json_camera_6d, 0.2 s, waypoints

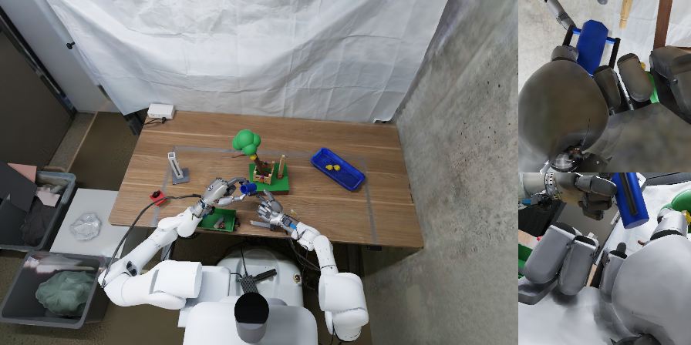R 0 84 1219, -54 -67 -52, 73 -5 -68, 59, tips -37 -133 237, -34 -204 238, -7 -141 131, 15 -145 126, 32 -145 125. L -57 67 1172, 94 -3 35, 1 -99 -10, 32, tips -49 141 238, -49 183 238, -17 134 146, 1 139 144, 16 149 121. Camera 1299, 2 -51 -86
{"right": {"position": [0.000, 0.084, 1.219], "rotation": [-0.429, 0.745, -0.511, 0.727, -0.051, -0.685], "gripper": 0.059, "thumb": [-0.037, -0.133, 0.237], "index": [-0.034, -0.204, 0.238], "middle": [-0.007, -0.141, 0.131], "ring": [0.015, -0.145, 0.126], "little": [0.032, -0.145, 0.125]}, "left": {"position": [-0.057, 0.067, 1.172], "rotation": [-0.350, -0.100, 0.931, 0.006, -0.995, -0.104], "gripper": 0.032, "thumb": [-0.049, 0.141, 0.238], "index": [-0.049, 0.183, 0.238], "middle": [-0.017, 0.134, 0.146], "ring": [0.001, 0.139, 0.144], "little": [0.016, 0.149, 0.121]}}

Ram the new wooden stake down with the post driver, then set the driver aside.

{"right": {"position": [-0.009, 0.091, 1.218], "rotation": [-0.429, 0.738, -0.521, 0.743, -0.040, -0.668], "gripper": 0.057, "thumb": [-0.037, -0.133, 0.237], "index": [-0.034, -0.204, 0.238], "middle": [-0.007, -0.141, 0.131], "ring": [0.015, -0.145, 0.126], "little": [0.032, -0.144, 0.125]}, "left": {"position": [-0.057, 0.067, 1.172], "rotation": [-0.350, -0.099, 0.932, 0.006, -0.995, -0.104], "gripper": 0.000, "thumb": [-0.049, 0.140, 0.238], "index": [-0.049, 0.183, 0.238], "middle": [-0.017, 0.134, 0.146], "ring": [0.001, 0.139, 0.144], "little": [0.016, 0.149, 0.121]}}
